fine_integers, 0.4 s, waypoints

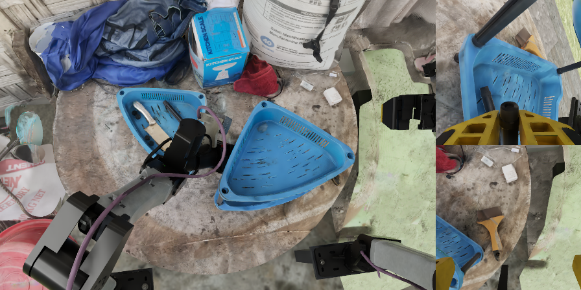R 277 -362 302, 46 -2 -89, -4 -100 0, 94. L 293 -35 95, 20 -87 -46, -50 -49 71, 14. Camera 65 92 832, 32 -10 -94, -12 -99 7
27689,-36152,30198,30383,-581,7442,9440,29272,-3480,9462,20437,-4363,5357,1427

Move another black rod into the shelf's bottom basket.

27684,-36149,30207,30382,-577,7444,9440,29164,-4487,8607,19781,-5650,6688,746
